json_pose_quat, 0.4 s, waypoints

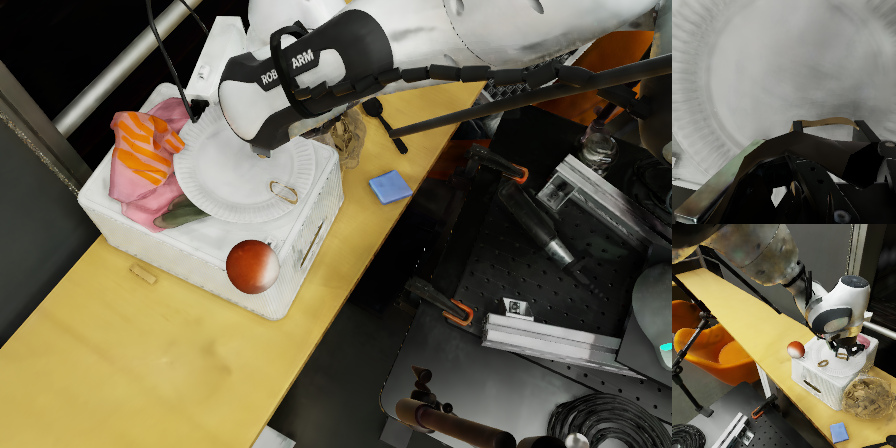R 651 50 218, 18 8 -98, 30 -95 -3, 41. Camera 333 414 945, 19 -36 -91, -88 -47 0
{"arm": {"position": [0.651, 0.050, 0.218], "rotation": [0.028, -0.984, -0.148, -0.094], "gripper": 0.041}}

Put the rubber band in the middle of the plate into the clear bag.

{"arm": {"position": [0.617, 0.004, 0.259], "rotation": [-0.062, -0.954, -0.276, -0.102], "gripper": 0.029}}
